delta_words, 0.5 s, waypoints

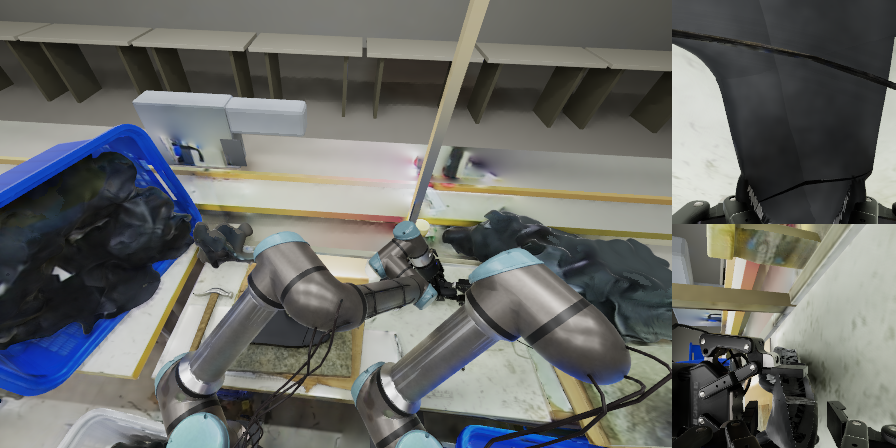R 419 909 524, -85 34 40, 31 94 -14, 60. L 406 921 528, 57 79 -25, 39 1 92, 66. Camera 986, 2 73 68, 100 -2 0

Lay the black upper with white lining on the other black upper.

R left 2 down 2 away 2 tipright 1 close 4 L right 0 tipaway 0 close 39
